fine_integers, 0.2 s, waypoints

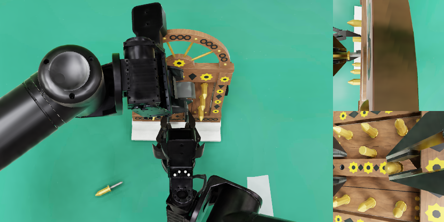R 562 36 87, 98 1 -18, 1 -100 1, 33. L 526 38 200, 36 -24 -90, 1 -97 26, 11. Camera 140 55 832, 50 0 -86, 1 -100 0
56151,3576,8731,-24131,-255,-20103,3269,52650,3833,20002,28326,783,5266,1051

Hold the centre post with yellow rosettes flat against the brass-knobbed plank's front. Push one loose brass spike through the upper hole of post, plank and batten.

56151,3576,8731,-24127,-265,-20107,3301,52712,3910,20009,28376,611,5379,812
